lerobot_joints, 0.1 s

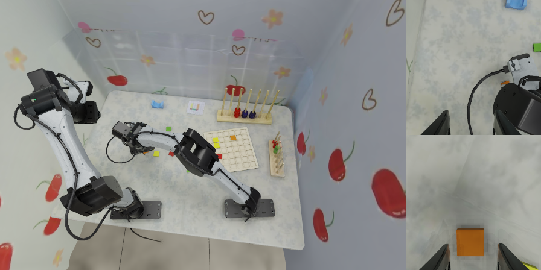R joints 63 138 116 -52 13 45, 277 226 41, 33 14 -93, 29 -96 -4, 37. L joints 30 78 101 -85 14 26, 260 331 325, 51 1 -86, 1 -100 -1, 34. Camera -168 -46 914, 50 0 -87, -1 -100 -1
{"right_j1.pos": 62.7, "right_j2.pos": 137.7, "right_j3.pos": 115.9, "right_j4.pos": -51.7, "right_j5.pos": 12.8, "right_j6.pos": 44.6, "right_grip.pos": 38, "left_j1.pos": 29.5, "left_j2.pos": 77.6, "left_j3.pos": 100.6, "left_j4.pos": -85.4, "left_j5.pos": 13.9, "left_j6.pos": 25.7, "left_grip.pos": 35}

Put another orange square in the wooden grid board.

{"right_j1.pos": 63.6, "right_j2.pos": 138.0, "right_j3.pos": 116.2, "right_j4.pos": -51.7, "right_j5.pos": 13.8, "right_j6.pos": 45.4, "right_grip.pos": 39, "left_j1.pos": 29.5, "left_j2.pos": 77.6, "left_j3.pos": 100.6, "left_j4.pos": -85.4, "left_j5.pos": 13.9, "left_j6.pos": 25.7, "left_grip.pos": 33}
